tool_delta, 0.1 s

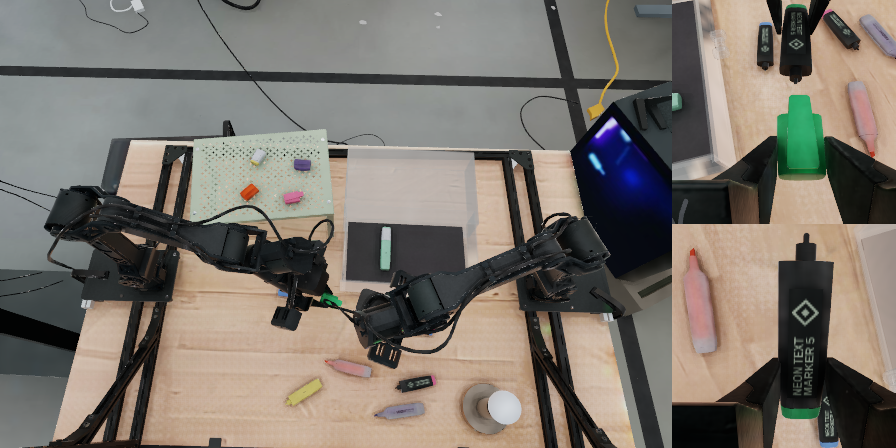R 92 908 179, -23 97 9, 35 -1 94, 23. L -29 876 221, 65 73 -22, -31 -1 -95, 25. Camera 1032, -1 91 40, 100 1 0

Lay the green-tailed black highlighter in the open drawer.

R498503489501502495477 L503501510500501499475
